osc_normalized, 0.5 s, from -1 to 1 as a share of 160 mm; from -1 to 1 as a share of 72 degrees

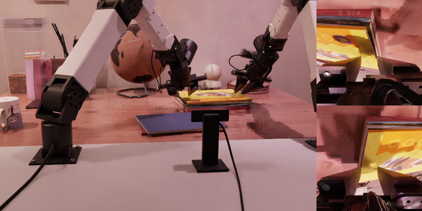R 513 -253 48, 52 36 -78, -28 93 24, 31. L 486 -41 44, 70 -22 -68, 9 97 -22, 30. Camera -699 153 296, 97 -8 -24, -9 -100 0

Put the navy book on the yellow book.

[-0.182, 0.001, 0.167, -0.029, 0.017, -0.022, 0.31, -0.187, 0.228, 0.202, 0.042, 0.016, 0.030, 0.34]
